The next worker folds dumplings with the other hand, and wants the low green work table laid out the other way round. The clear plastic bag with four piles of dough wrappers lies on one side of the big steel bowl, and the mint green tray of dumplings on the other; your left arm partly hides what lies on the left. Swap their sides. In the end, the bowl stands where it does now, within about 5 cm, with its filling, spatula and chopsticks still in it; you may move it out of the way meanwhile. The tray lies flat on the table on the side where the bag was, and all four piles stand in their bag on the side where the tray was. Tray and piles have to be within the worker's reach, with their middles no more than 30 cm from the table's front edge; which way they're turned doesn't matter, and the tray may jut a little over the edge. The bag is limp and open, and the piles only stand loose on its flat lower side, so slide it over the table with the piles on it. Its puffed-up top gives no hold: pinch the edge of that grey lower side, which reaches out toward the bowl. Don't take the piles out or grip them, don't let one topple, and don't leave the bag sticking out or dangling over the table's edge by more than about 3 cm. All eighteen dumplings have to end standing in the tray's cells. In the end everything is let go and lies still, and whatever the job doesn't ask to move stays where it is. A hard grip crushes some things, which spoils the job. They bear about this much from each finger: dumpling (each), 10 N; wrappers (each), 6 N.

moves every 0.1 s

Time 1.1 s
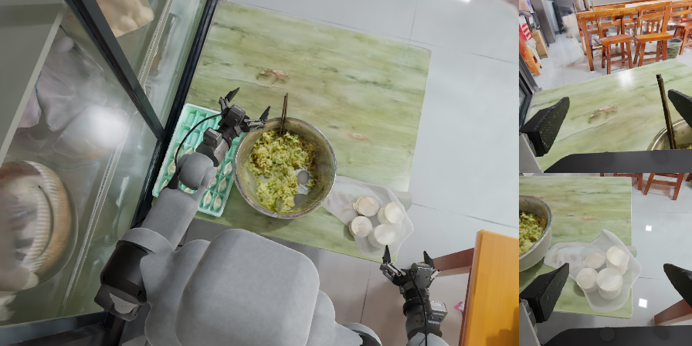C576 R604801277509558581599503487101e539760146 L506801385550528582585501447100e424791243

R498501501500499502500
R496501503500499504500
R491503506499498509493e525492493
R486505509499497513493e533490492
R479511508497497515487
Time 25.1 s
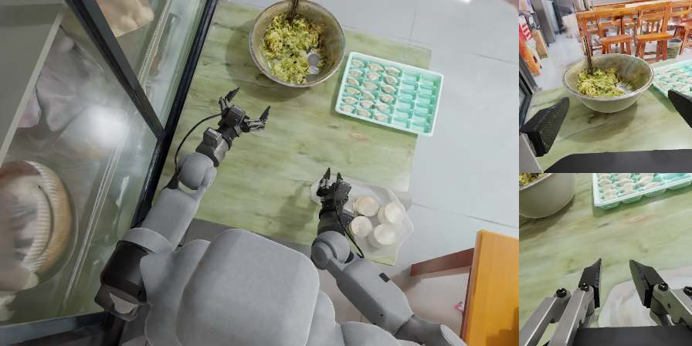C576 R564838335514556582593522470034e610769207 L506801385550528582585501447100e424791243

R470521464498476490500e510484479
R474521468498479492496e506488482
R480520472499483493500
R489515482500488495500
R494512487499493497500
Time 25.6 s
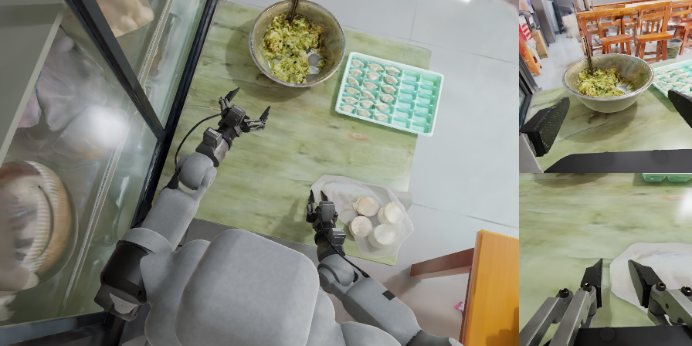C576 R552846323495557582600509500031e614764201 L506801385550528582585501447100e424791243

R499504495500497498500
hold
hold
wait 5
R500503502
R500506502
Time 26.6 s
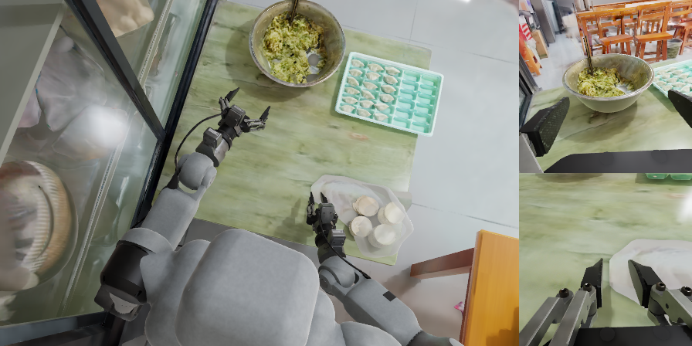C576 R552848322494557582600508502031e614764201 L506801385550528582585501447100e424791243

R499512505499499501500
R498518508
R500521509
R499522508500499500500
R500516505
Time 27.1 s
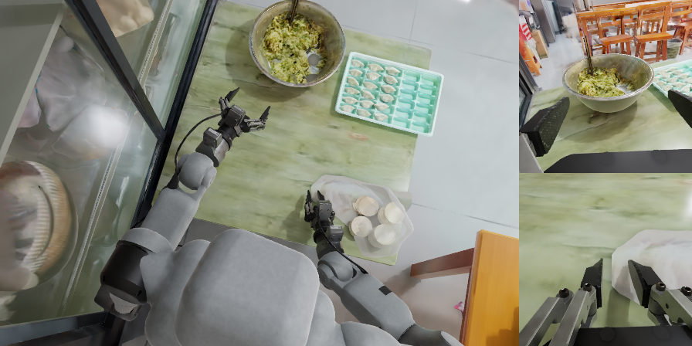C576 R551856325492557582600509504031e611768204 L506801385550528582585501447100e424791243

R501510504
R500504502500500500469
R499501502500500500469
R499500501500500500480
R499500501500500500492
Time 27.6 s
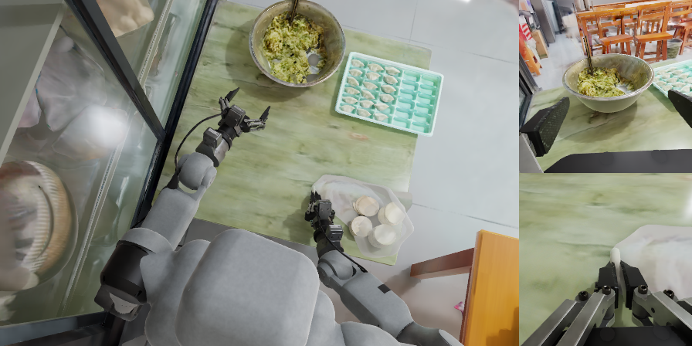C576 R551858326492557582600509504008e610769205 L506801385550528582585501447100e424791243

R499500501500500500492
R500500501500500500492
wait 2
R499498500
R499497500
R500495501
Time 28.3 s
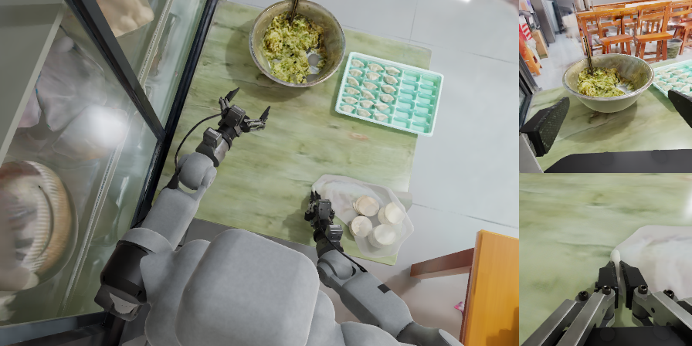C576 R551858326492558581600508504008e610769205 L506801385550528582585501447100e424791243

R500495501
R501496505500502500492
R502498509500504500492
R503498516500507501492
R505499520500509501492
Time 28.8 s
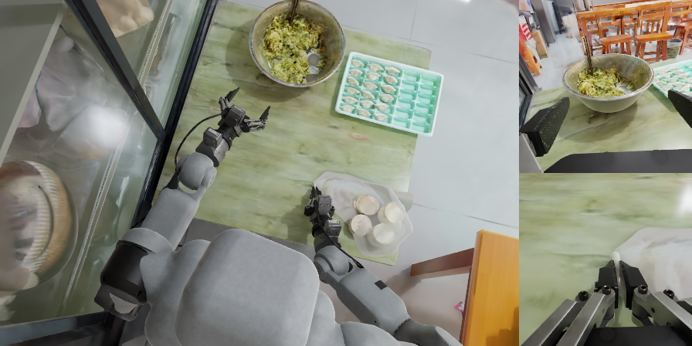C576 R553857330498558581600509497008e608772207 L506801385550528582585501447100e424791243

R505498527501510500492
R505499530501511500492
R503499533500512501492e473524515
R503499533500512501492e471523516
R502500534501511502492
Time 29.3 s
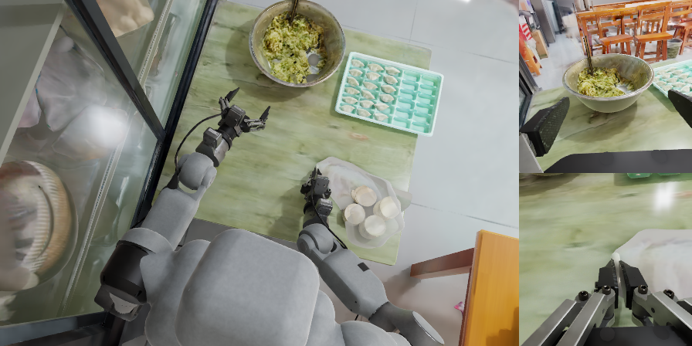C576 R554856346513557581597510477008e596782215 L506801385550528582585501447100e424791243

R501502533501511502492
R501500536501510503492
R498499537501509503492
R498499539501509503492e468513526
R495500539502508504492e467511527
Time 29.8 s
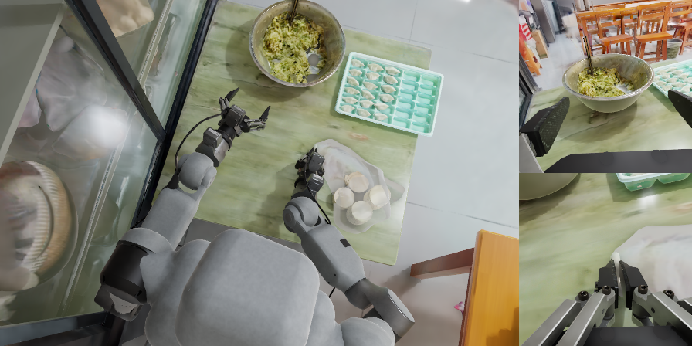C576 R553856364524557579591515462008e582789229 L506801385550528582585501447100e424791243

R493501539502506504492
R493501539502505504492
R489500539502503505492
R486500539503502506492
R482500536503500505492
